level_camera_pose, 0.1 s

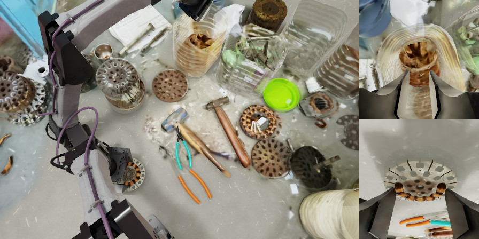R -168 770 89, 1 100 -3, 11 3 99, 74. L 67 569 536, 57 69 44, 61 0 -79, 30. Camera 799, 0 94 33, 100 0 0
R458692272501600497511503599074 L517642384557569544561500421030

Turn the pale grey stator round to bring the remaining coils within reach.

R458691273500600501462499592071
